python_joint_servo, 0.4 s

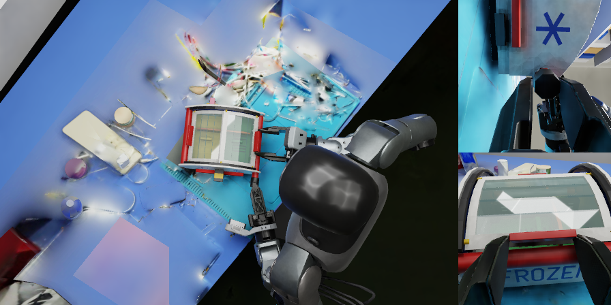R joints 15 -39 40 -21 13 -21 -16, 191 -80 76, 89 42 -17, 42 -91 -4, 50. L joints 24 24 -21 -13 -85 20 -33, 145 17 57, 71 -71 1, -1 1 100, 20. Camera 130 154 1206, 10 -15 -98, -84 -55 0
right.servo_j([0.258, -0.674, 0.690, -0.360, 0.222, -0.370, -0.271])
right.gripper.move(0.050)
left.servo_j([0.414, 0.422, -0.367, -0.232, -1.479, 0.353, -0.581])
left.gripper.move(0.020)

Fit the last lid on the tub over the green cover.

right.gripper.move(0.007)
left.servo_j([0.405, 0.405, -0.377, -0.234, -1.477, 0.352, -0.548])
left.gripper.move(0.000)
